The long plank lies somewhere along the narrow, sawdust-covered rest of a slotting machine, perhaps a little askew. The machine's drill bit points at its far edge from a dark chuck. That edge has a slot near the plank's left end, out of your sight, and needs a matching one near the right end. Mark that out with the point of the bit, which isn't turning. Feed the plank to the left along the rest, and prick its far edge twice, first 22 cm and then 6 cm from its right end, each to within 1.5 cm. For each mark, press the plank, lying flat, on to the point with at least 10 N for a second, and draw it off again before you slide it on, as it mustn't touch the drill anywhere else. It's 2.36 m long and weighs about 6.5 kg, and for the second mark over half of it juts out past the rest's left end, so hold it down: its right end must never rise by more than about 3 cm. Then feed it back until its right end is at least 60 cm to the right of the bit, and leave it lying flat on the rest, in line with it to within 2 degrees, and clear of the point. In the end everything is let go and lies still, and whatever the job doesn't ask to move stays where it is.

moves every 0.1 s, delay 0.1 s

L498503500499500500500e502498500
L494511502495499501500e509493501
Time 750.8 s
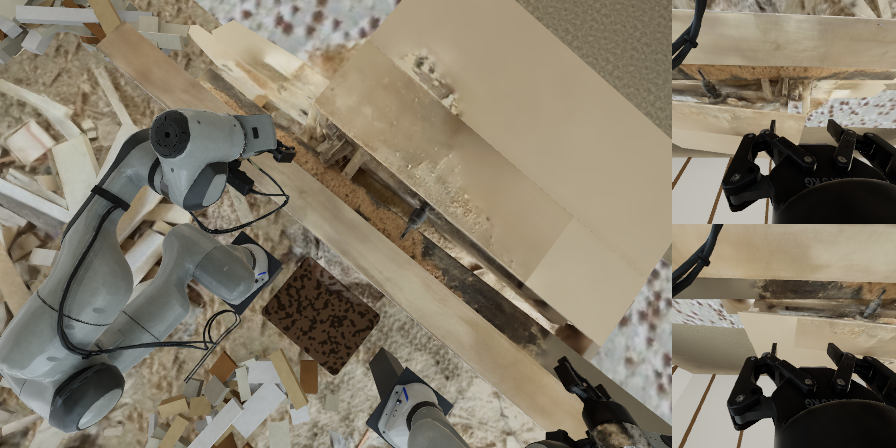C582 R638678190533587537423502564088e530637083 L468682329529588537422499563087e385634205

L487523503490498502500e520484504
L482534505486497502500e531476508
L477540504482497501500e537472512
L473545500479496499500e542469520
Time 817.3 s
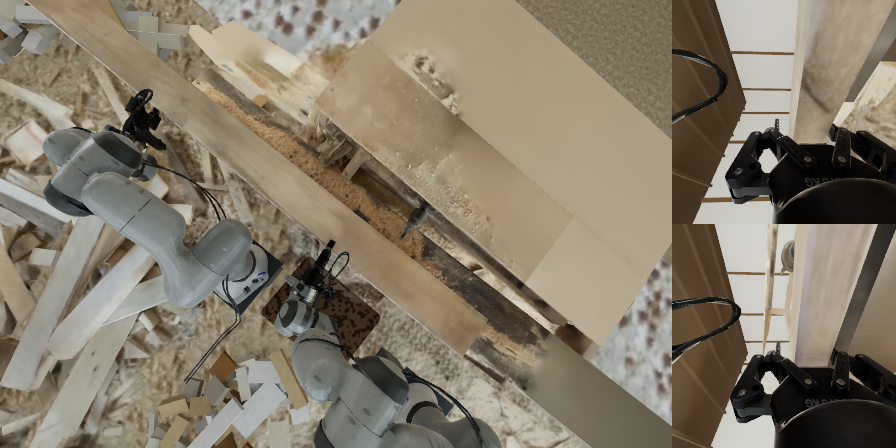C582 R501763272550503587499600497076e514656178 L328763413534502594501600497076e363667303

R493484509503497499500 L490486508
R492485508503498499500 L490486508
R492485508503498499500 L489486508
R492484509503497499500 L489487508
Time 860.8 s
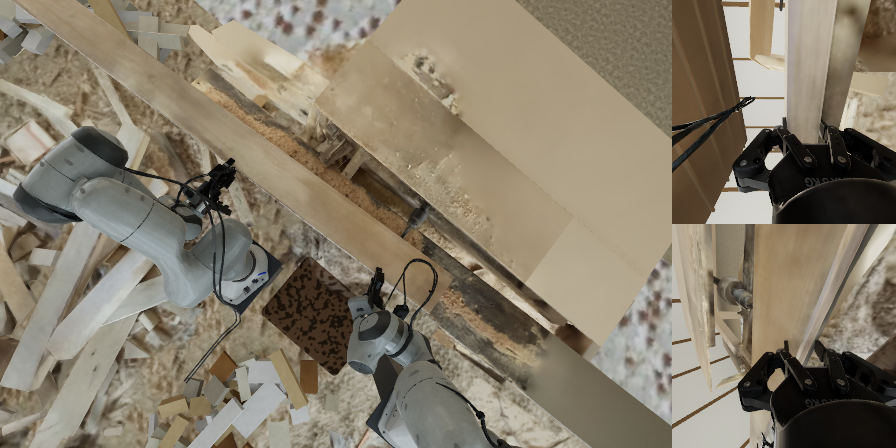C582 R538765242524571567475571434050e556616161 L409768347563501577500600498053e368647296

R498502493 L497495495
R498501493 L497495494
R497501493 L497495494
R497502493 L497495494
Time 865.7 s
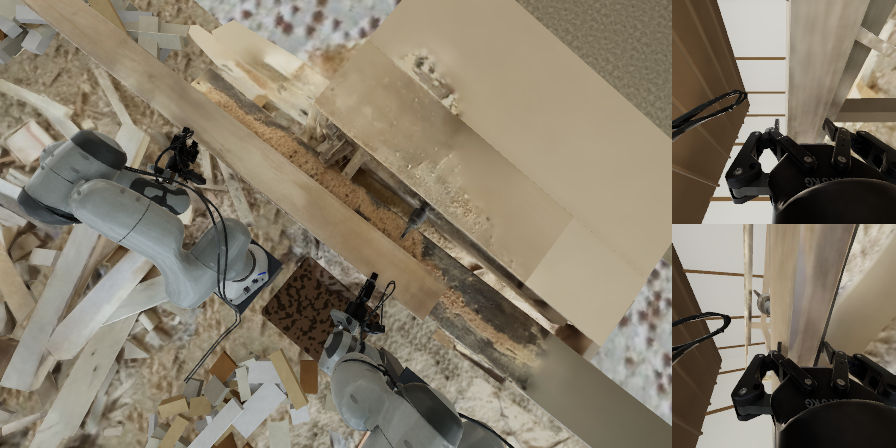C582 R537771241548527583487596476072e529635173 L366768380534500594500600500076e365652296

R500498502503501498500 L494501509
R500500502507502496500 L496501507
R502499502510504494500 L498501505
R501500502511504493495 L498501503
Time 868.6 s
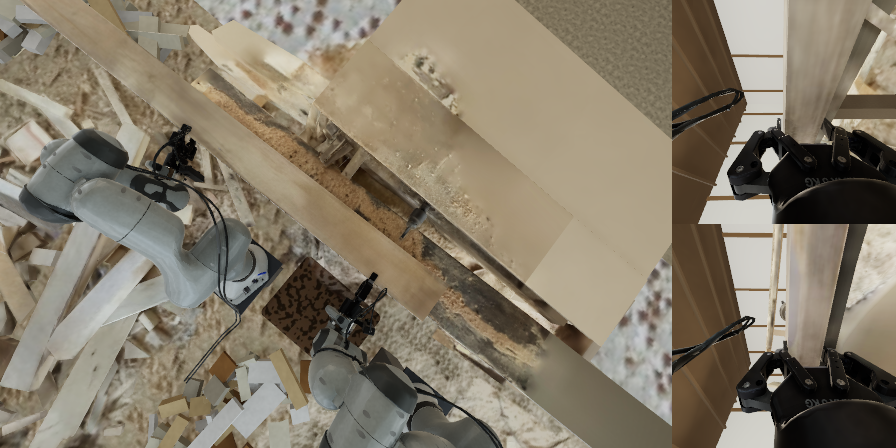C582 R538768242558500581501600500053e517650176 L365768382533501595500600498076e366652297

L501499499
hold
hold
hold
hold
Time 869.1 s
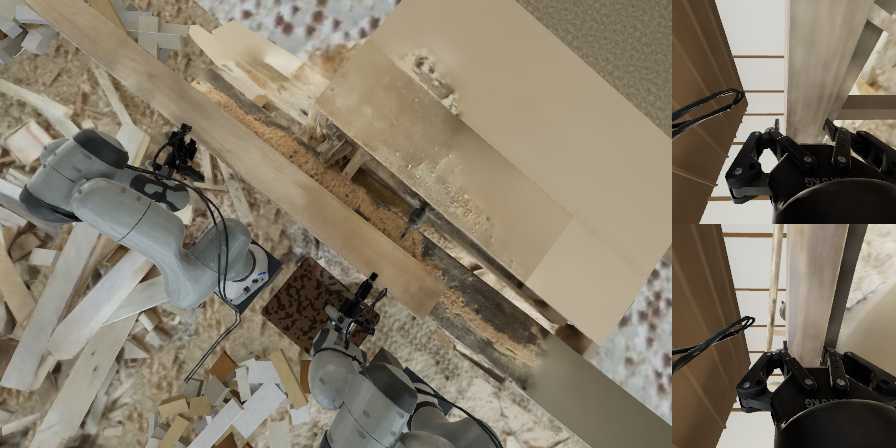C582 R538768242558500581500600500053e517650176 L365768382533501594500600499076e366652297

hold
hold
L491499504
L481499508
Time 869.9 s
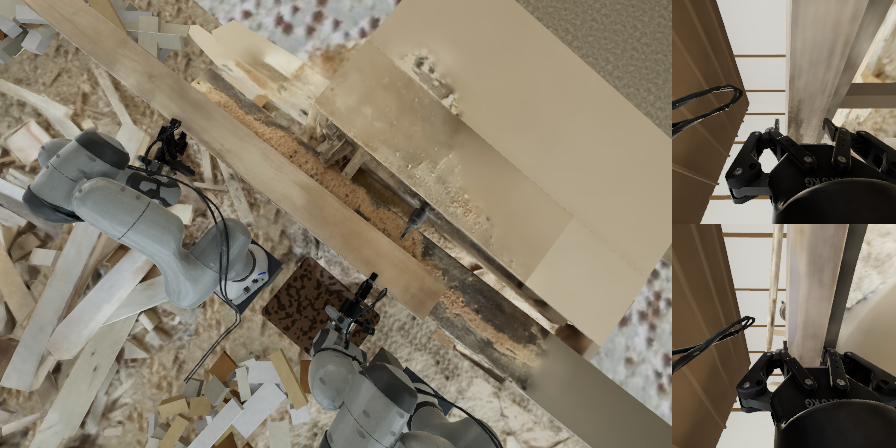C582 R538768242558500581501600500053e517650176 L352767390533500594500600500076e364656298

L477501519
L480501516
L485501513
L492501508
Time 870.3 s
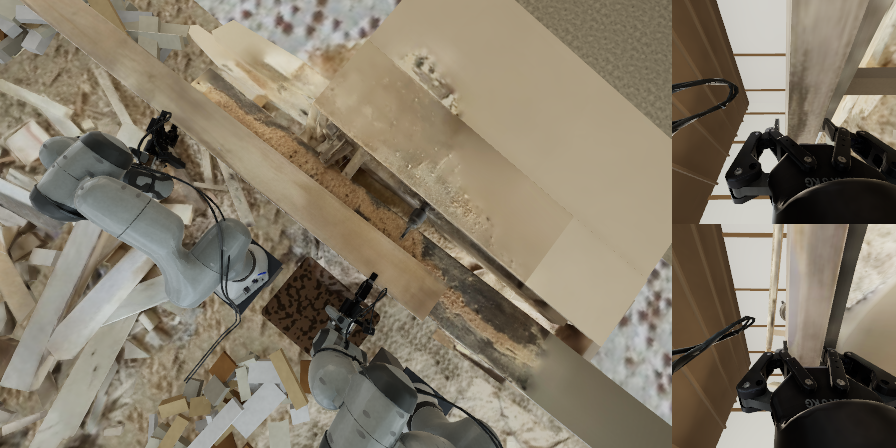C582 R538768242558500581501600500053e517650176 L344767396533500594500600500076e363660299

L494501508
L494501508
L493501510
L495501508
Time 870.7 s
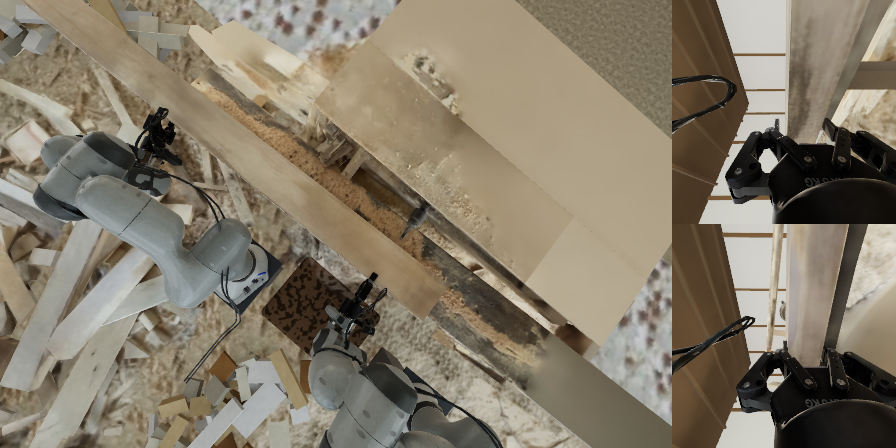C582 R538768242558500581501600500053e517650176 L341767400533500594500600500076e363662300

L496501507
L494500507
L494500507
L496501506
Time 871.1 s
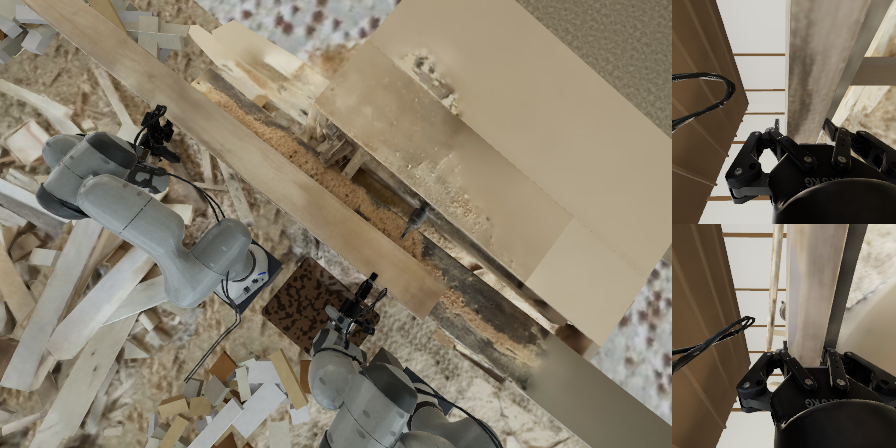C582 R538768242558500581501600500053e517650176 L340768402534500594500600500076e362663301

L498501504500499499460
L499500502500499499460
L500499501500499500460
L500499501500500500460
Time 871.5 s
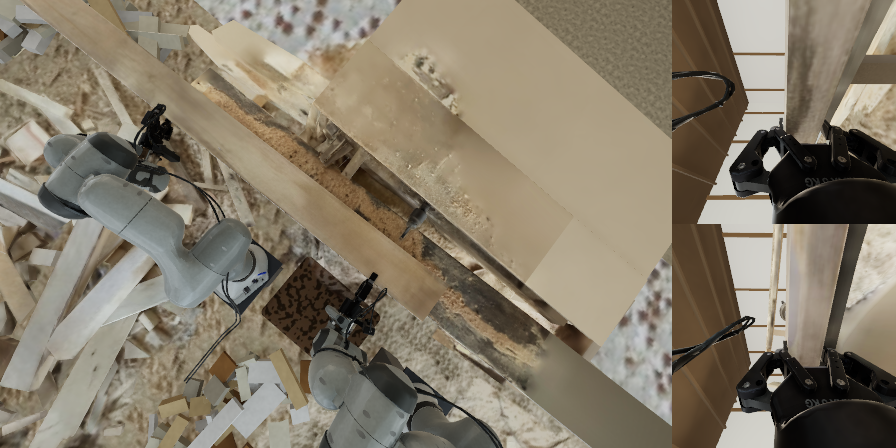C582 R538768242558500581501600500053e517650176 L339768402533500594500600500053e362664301

L500501501499500500460
L500501501499500500460
R500500501 L500501501499500500460
hold
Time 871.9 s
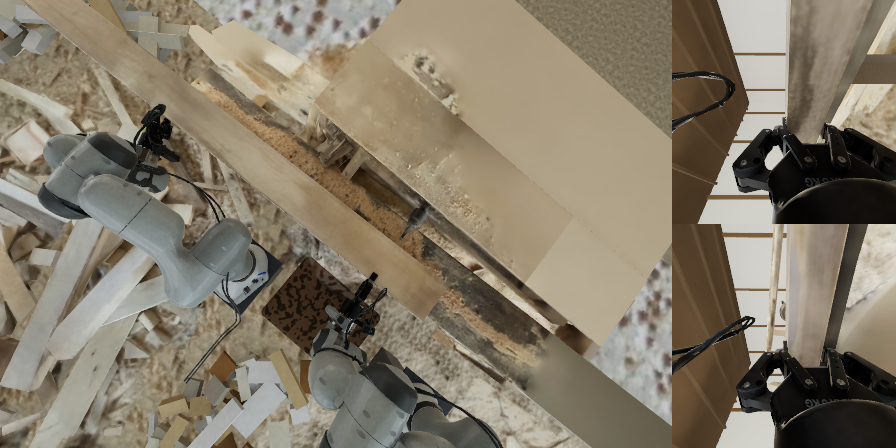C582 R538768242558500581501600500053e517650176 L339768402533500594500600500053e362664301

hold
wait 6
R498499499 L500497501
R497497499 L499494501
R495496498 L499492501
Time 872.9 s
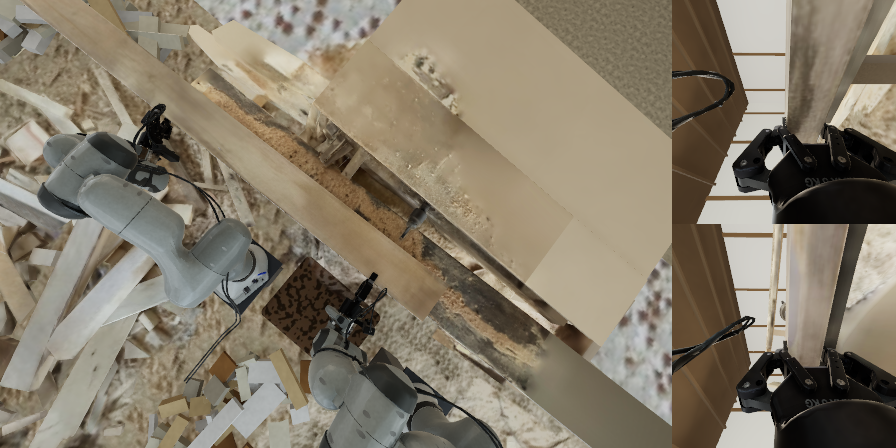C582 R538768242558500581500600500053e517650176 L339768402533501594500600498053e363663301

R494495498 L498489502
R493495499 L497488502
R493495502 L497486502
R494495503 L497487502
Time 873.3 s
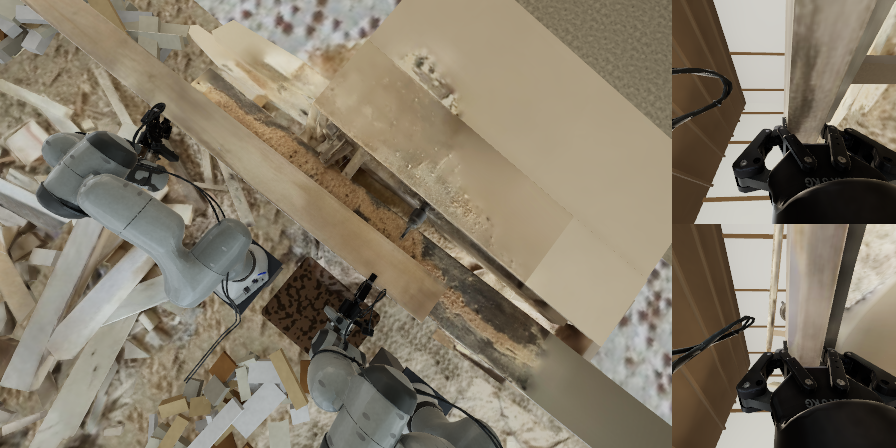C582 R537768241559500581500600499053e517650175 L339768403533503594500600497053e363662301

R494495504 L497487503
R493495504 L496487503503500500490
R493495505 L495487504503500500490
R492495505 L494487504503500500490
R491495506 L494487505503499499490
R491495506 L494486505503499499490
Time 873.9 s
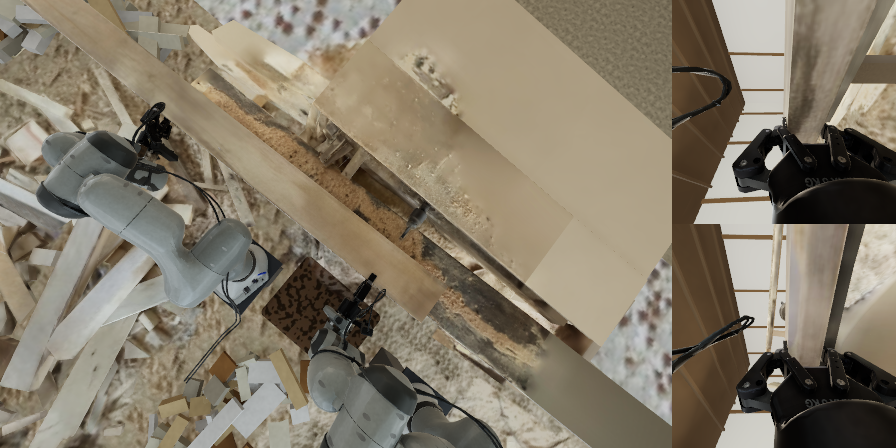C582 R536768242559501581500600499053e517650175 L339768403534504594500600496053e363662301

R491495506 L494486505504499499490
R491495506 L493486505504499499490
R491495506 L493486505504499499490
R491494507 L493486505504499499490
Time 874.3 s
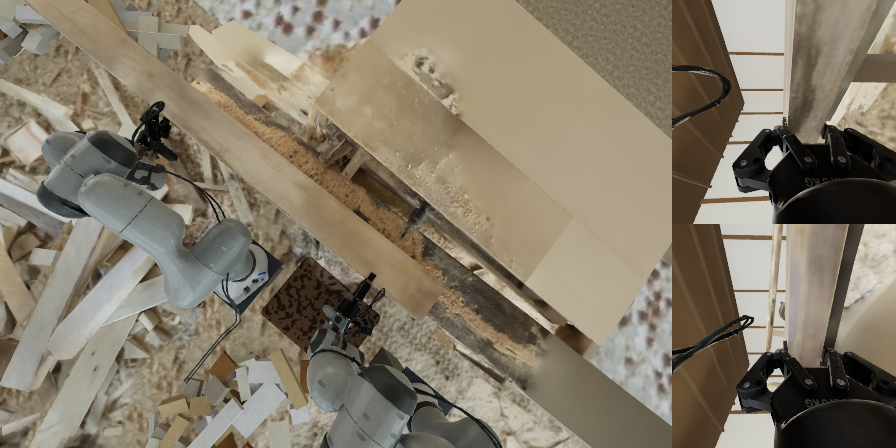C582 R536768242559501581500600499053e517650175 L338768404533504594500600496053e363662301

R491494507 L493486505504499499490
R491494507 L493486505504499499490
R491494506 L493486505504500499490
R491494506 L493486505504500499490
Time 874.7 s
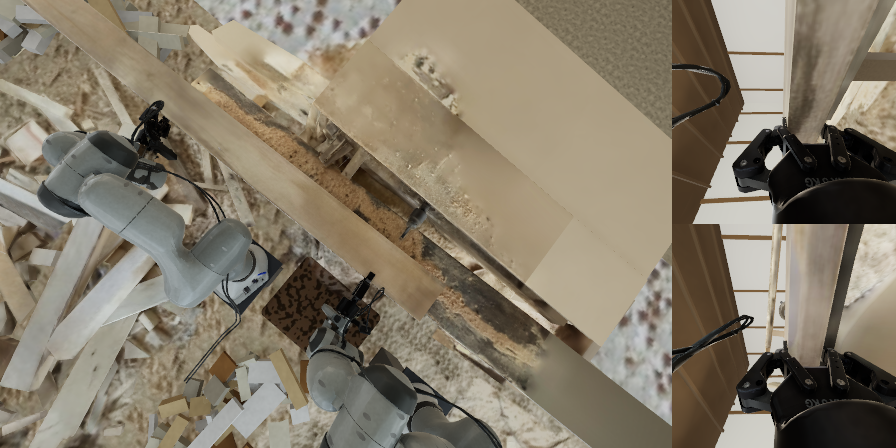C582 R535768243559501581500600499053e517650176 L337768404533504594500600496053e363663301

R491494506 L493486505504499499490
R491494506 L493486504504499499490
R491495506 L493486504504499499490
R491494507 L493486505504499499490
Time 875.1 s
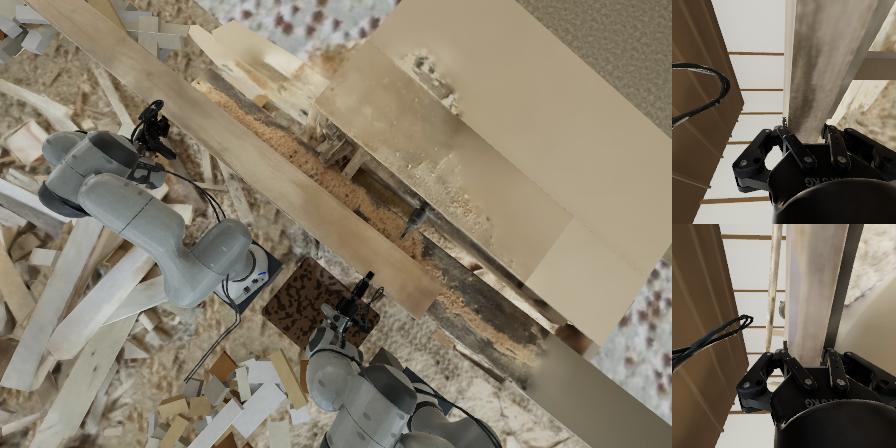C582 R534768243559501581500600498053e516650176 L337768405534504594500600496053e363663302

R490494507 L493486505504499499490
R490494506 L493486505504499499490
R490494506 L493486505504499499490
R490494506 L493486505504499499490
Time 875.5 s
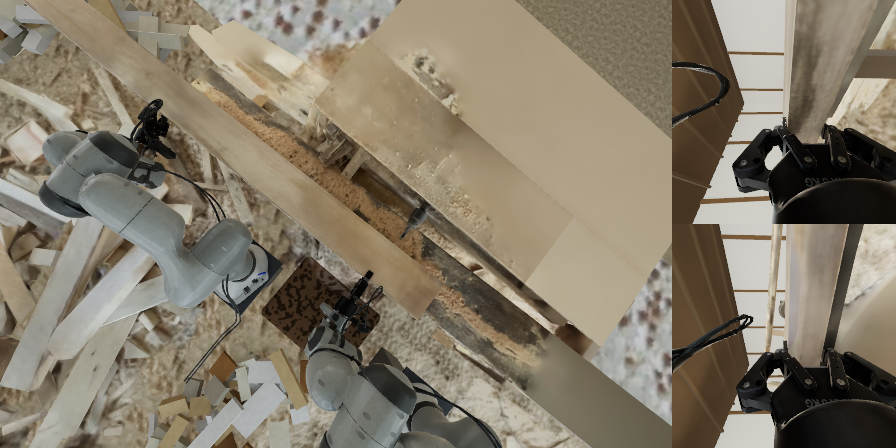C582 R534768244559501581500600498053e516650176 L336768406533504594500600496053e363664302

R490494506 L493486505504499499490
R490494506 L493486505504499499490
R491494506 L493486505504500499490
R491494506 L493486505504500499490
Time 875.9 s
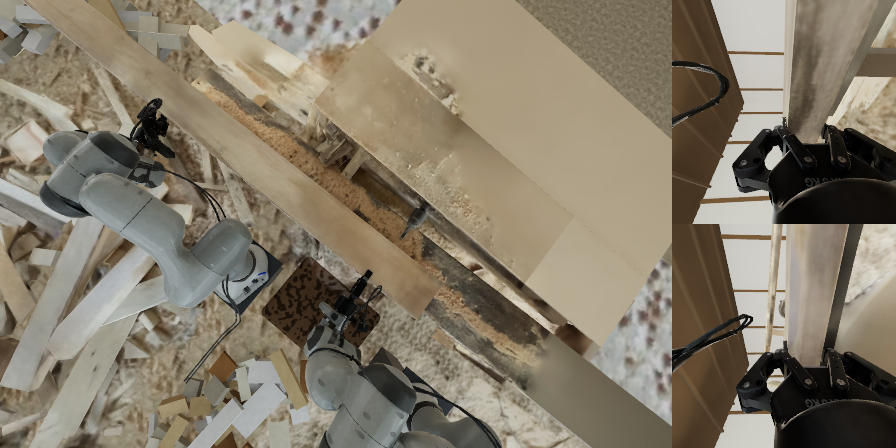C582 R533768244559501581500600498053e516650176 L335768406533504594500600496053e363664302

R491494506 L493486505504500499490
R491494506 L493486504504499499490
R491494506 L493486504504499499490
R491494506 L493486504504499499490
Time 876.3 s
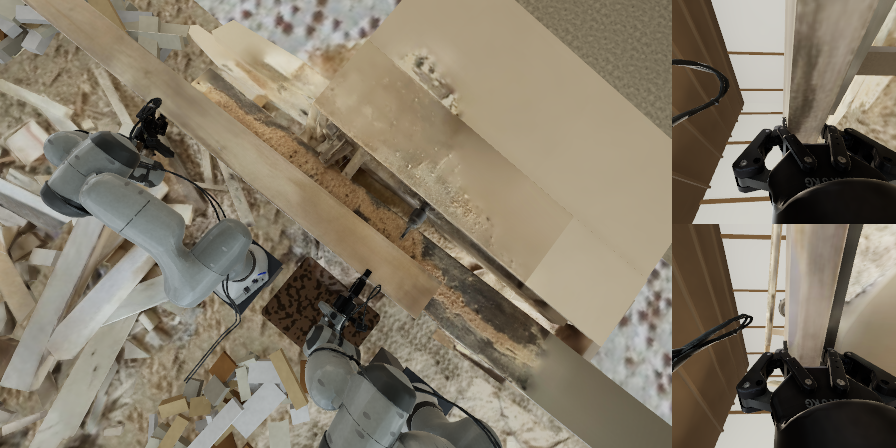C582 R532768245559501581500600498053e516651176 L335768407534504594500600496053e363665302

R490494507 L492486505504499499490
R490494507 L492486505504499499490
R490495506 L493486505504499499490
R491495506 L493486504504499499490
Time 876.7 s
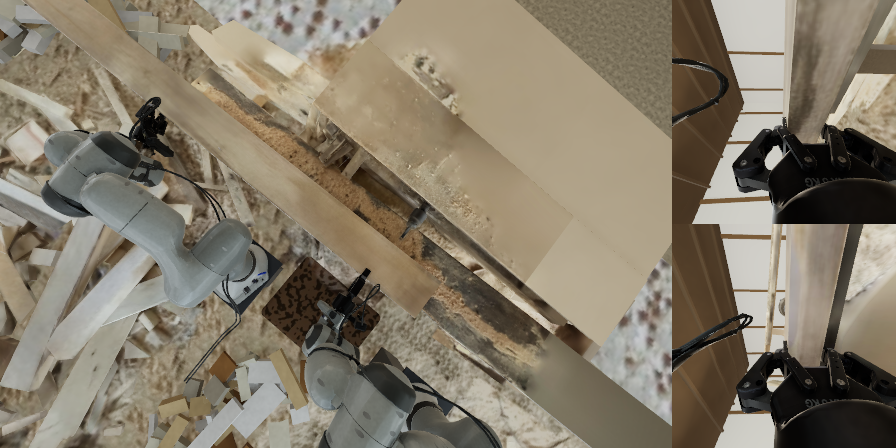C582 R531768246559501581500600498053e516651176 L334768408534504594500600496053e363665302

R491494506 L493486504504499499490
R490494506 L493486505504499499490
R490494507 L492486505504499499490
R490495506 L492486505504499499490
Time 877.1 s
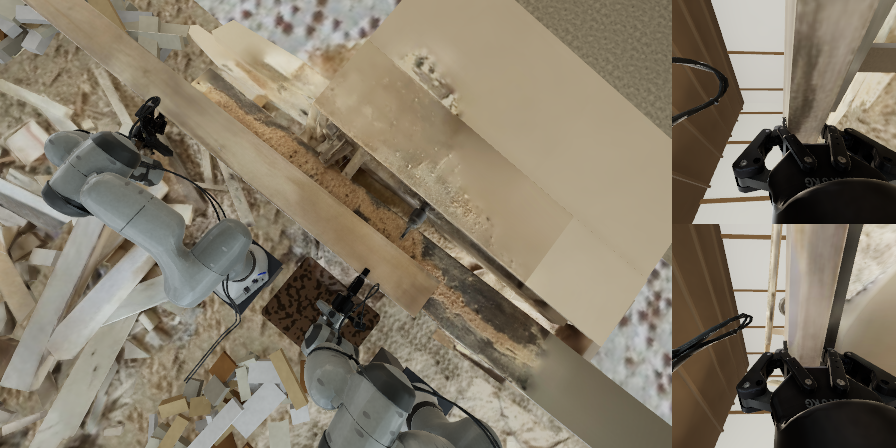C582 R531768246559501580500600498053e516651176 L333768408533504594500600496053e363666302

R490495506 L493486504504500499490
R491495506 L493486504504500499490
R491495506 L493486504504500499490
R491495506 L493486504504499499490
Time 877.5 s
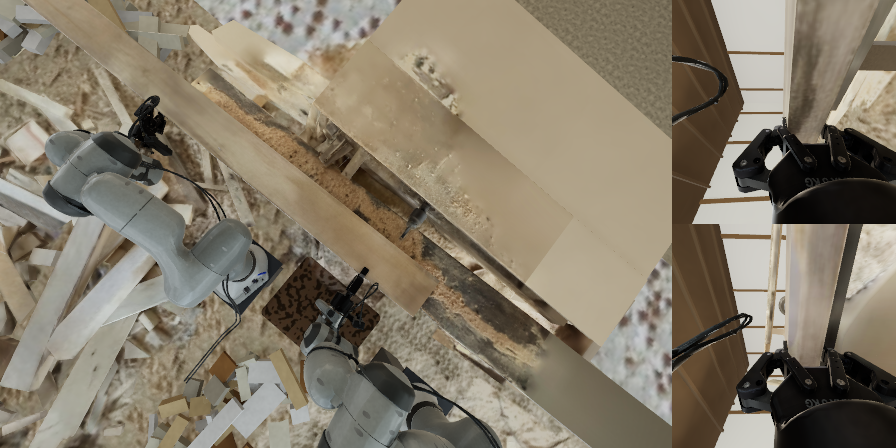C582 R530768247559501581500600499053e516651176 L333768409534504594500600496053e363666302

R491495506 L493486504504499499490
R490495506 L493486505504499499490
R490495507 L492486505504499499490
R490495507 L492486505504499499490
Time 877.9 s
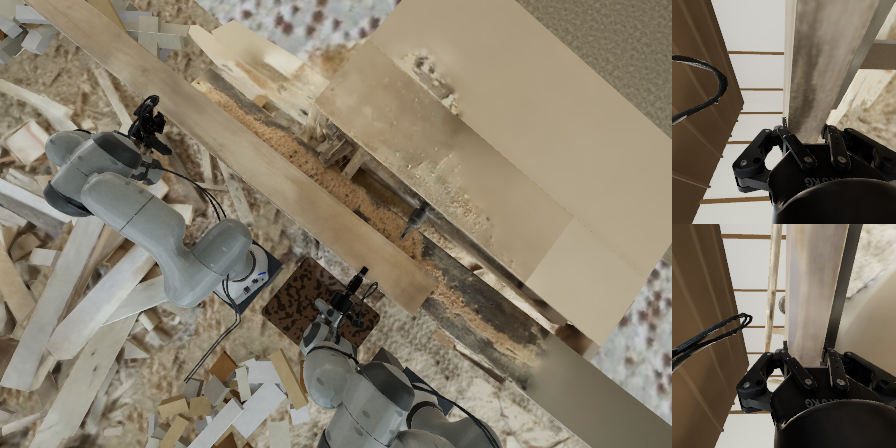C582 R529768247559501580500600499053e516652176 L332768409534504594500600496053e362667303

R490495506 L493486504504499499490
R491495506 L493486504504499499490
R490495506 L493486504504499499490
R490495507 L492486505504499499490
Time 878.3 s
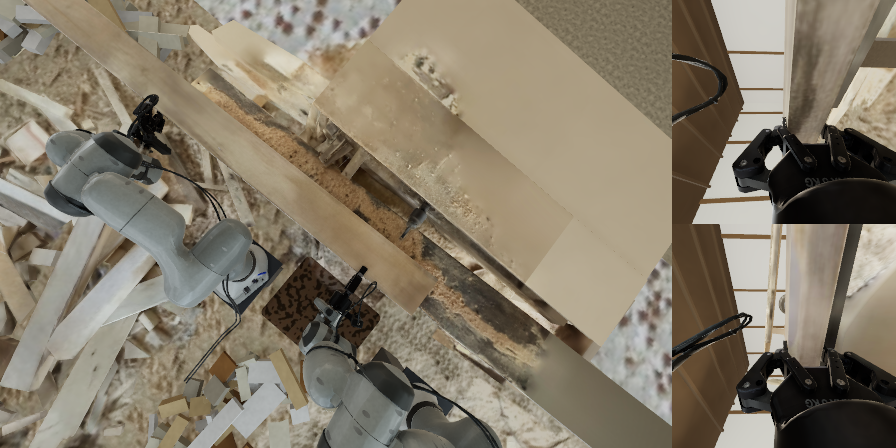C582 R529768248559501580500600499053e516652176 L331768410533504594500600496053e362667303

R490495507 L492486505504500499490
R490495506 L492486505504500499490
R491495506 L493486504504500499490
R491495506 L493486504504499499490
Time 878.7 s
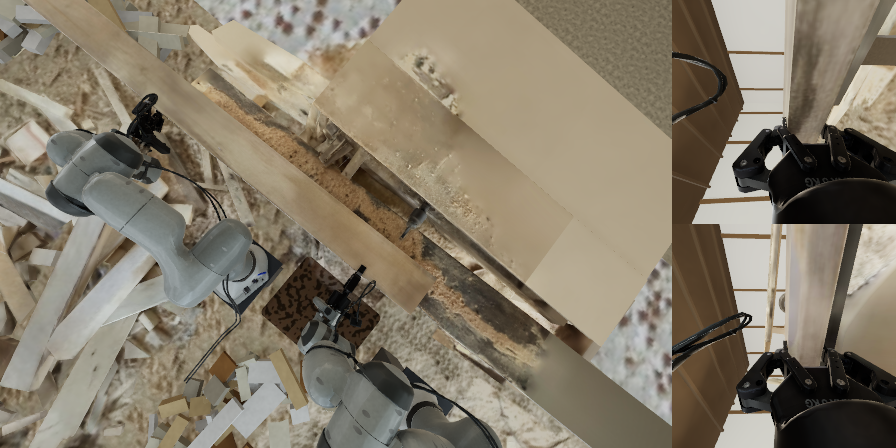C582 R527768249559501581500600499053e516652176 L330768411534504594500600496053e362668303

R491495506 L493486504504499499490
R491495506 L493486504504499499490
R490495506 L493486505504499499490
R490495506 L493486505504499499490
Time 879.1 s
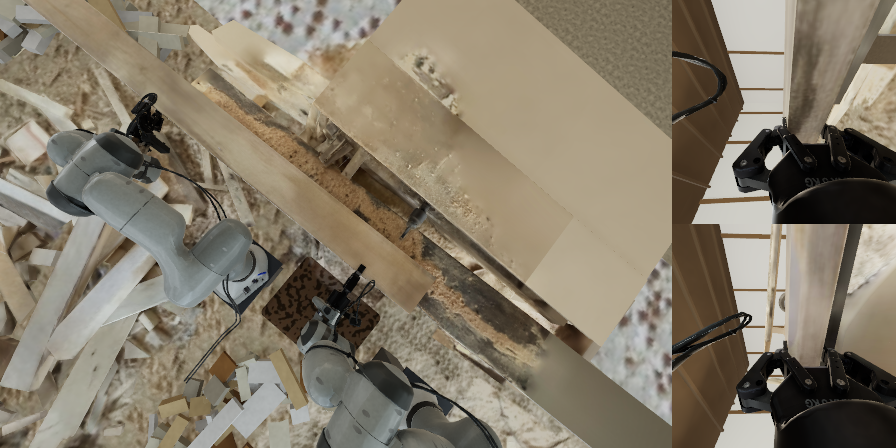C582 R527768249559501580500600499053e516652176 L330768411534504594500600496053e362669303

R490495506 L492486505504499499490
R490495506 L492486504504499499490
R490495506 L493486504504499499490
R495495503 L496486502504499499490
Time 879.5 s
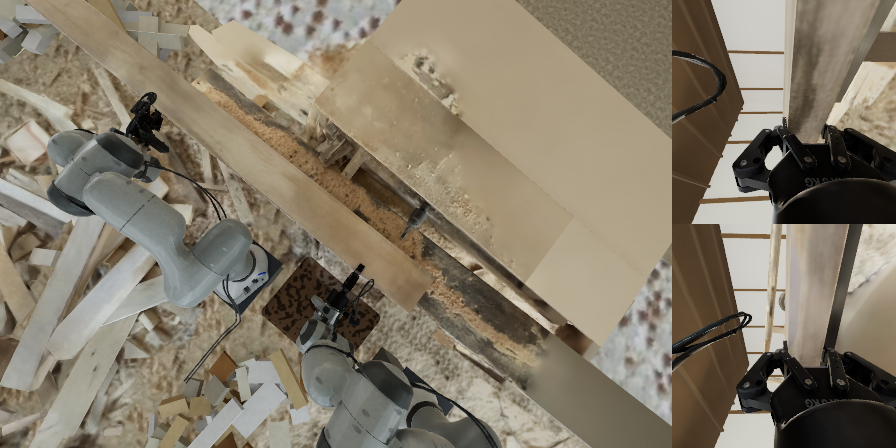C582 R526768250559501580500600499053e515652176 L329768412533504594500600496053e362669303

R499495501 L499486499504500499490
R499495501 L499486499504500499490
R500496500 L500489499504500499490
R500497500 L500492498504500499490
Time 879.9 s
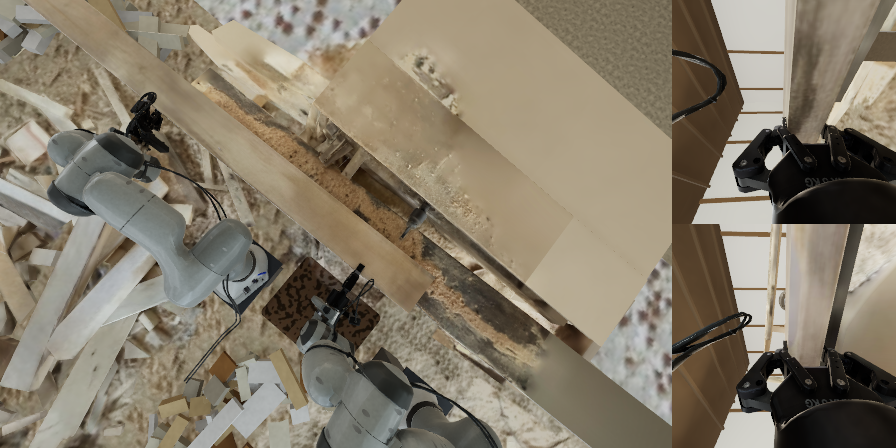C582 R526768250559501581500600499053e515653176 L329768412533504594500600496053e362669303

R500499500 L500495498504500499490
R501500499 L500498498504500499490
L501500498504500499490
L501500498503500500490
L501500498
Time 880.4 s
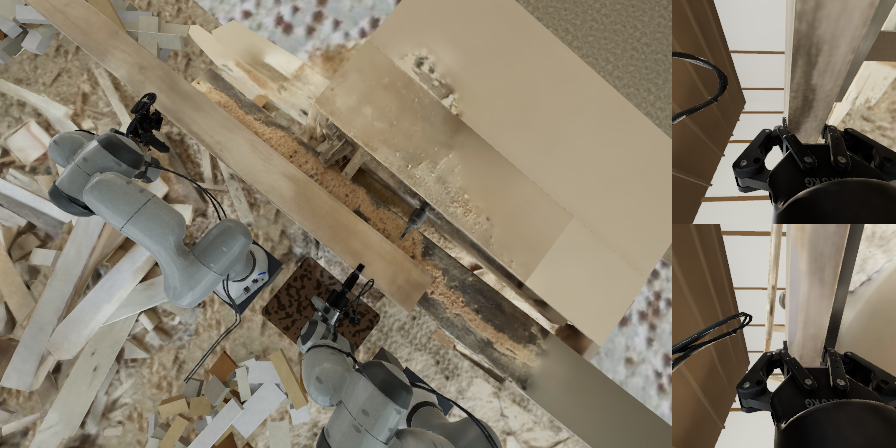C582 R526768250558501581500600499053e515653177 L329768412533502594500600497053e362670303

L501500498
L501500498
L501500498
L501500498
L501500498
L501500498
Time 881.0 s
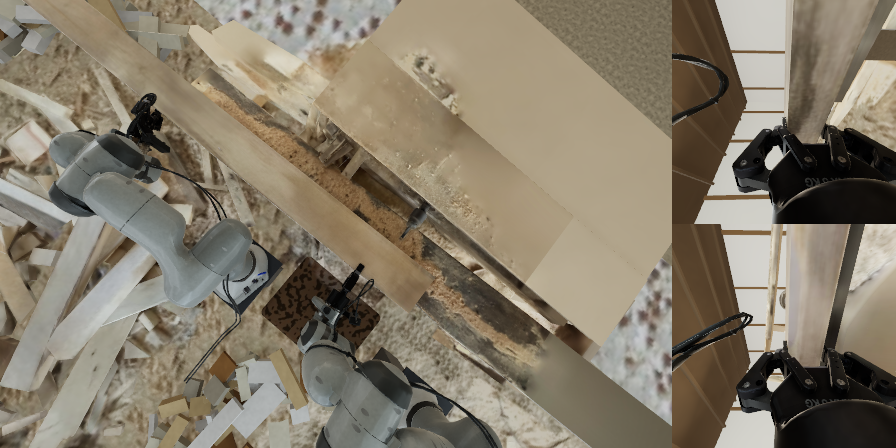C582 R526768250558500582500600500053e515653176 L329768412533501594500600498053e362670303

L501500498
L501500498
L501500498
L501500498
L501500498
R500499499 L501497498
R500498499 L501494499
R498497500 L500492500
R497496500 L499489501
R495496502 L498488502
R494495503 L497487503
R494495504 L496487503
R493496504 L496487503
R493496505 L495487504
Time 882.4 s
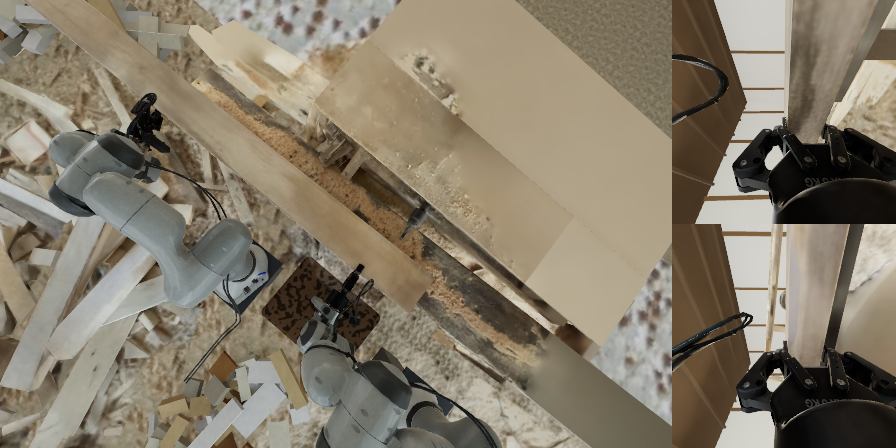C582 R526768250558500581500600500053e515653176 L329768412533502594500600498053e362670303

R492496505 L494487504
R491496506 L494487505
R491496507 L493487505
R490496508 L492487506
R490496508 L491487506
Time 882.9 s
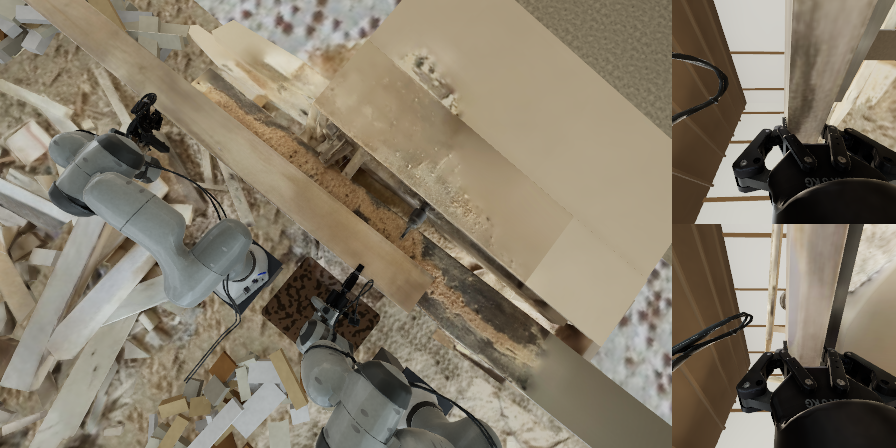C582 R526768250559500581500600500053e515653176 L329768412534502594500600498053e362670303

R489496509 L491487507
R489497509 L491487507
R489497509 L490487507
R488496509 L490487507
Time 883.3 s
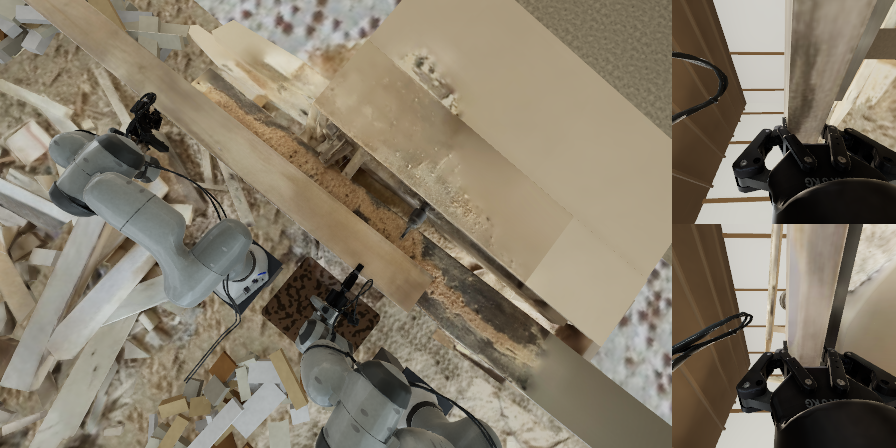C582 R525768250559500581500600500053e515653176 L329768413534502594499600498053e362671303

R488496509 L490487507
R488496509 L490487507
R489496509 L490487507
R488496509 L490487507
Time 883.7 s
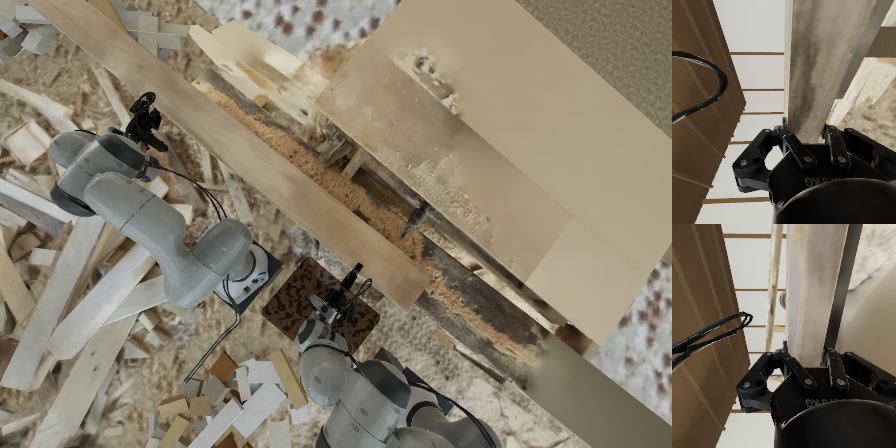C582 R525768251559500581500600500053e515654177 L328768413534503594499600498053e362671303

R488496509 L490487507
R488496509 L490487507
R488496509 L490487507
R488496510 L490487507
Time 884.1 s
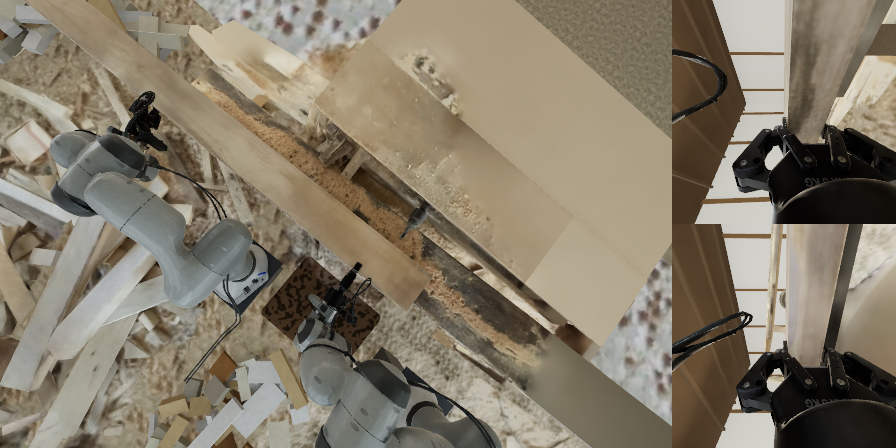C582 R524768251559500581500600500053e515654177 L327768414534503594499600497053e362672304

R488496510 L490487507
R488497510 L490487507
R488496509 L490487507
R488496510 L490487507
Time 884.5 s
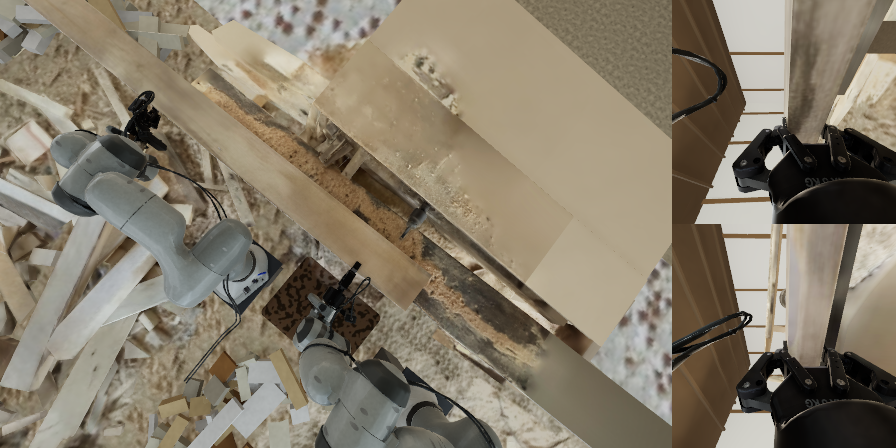C582 R523768252559500580500600500053e515654177 L326768414534503594499600498053e361673304

R488496509 L490487507
R488496509 L490487507
R488497509 L490487507
R488497510 L490487507
